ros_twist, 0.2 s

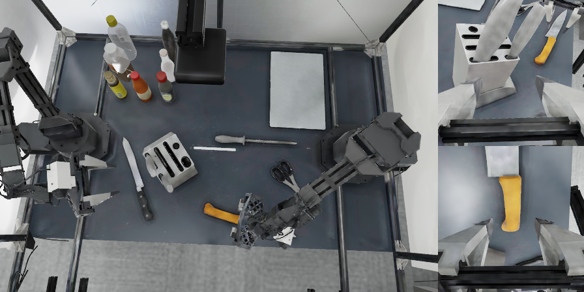R -238 -83 79, 7 33 -94, -97 24 1, 49. L -162 247 277, 23 -83 -50, -97 -26 -2, 61. Camera -267 -27 1037, 26 1 -96, 5 -100 0

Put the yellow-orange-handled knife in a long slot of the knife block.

right_twist: {linear: {x: 0.003, y: 0.001, z: 0.001}, angular: {x: 0.00, y: 0.00, z: 0.00}}
right_gripper: {position: 0.050}
left_twist: {linear: {x: 0.000, y: 0.000, z: 0.000}, angular: {x: 0.00, y: 0.00, z: 0.00}}
left_gripper: {position: 0.062}
